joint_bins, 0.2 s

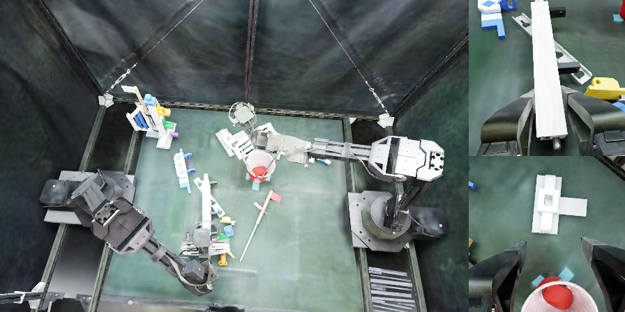R joints -17 13 7 -27 39 47, 215 8 140, 42 38 -82, 68 -73 1, 60. L joints -34 44 1 45 94 -151, -54 109 22, 89 8 -45, 13 -99 8, 25. Camera -229 14 984, 42 2 -91, 8 -100 1

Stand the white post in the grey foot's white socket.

128 128 128 128 128 128 253 127 123 127 128 134 132 0
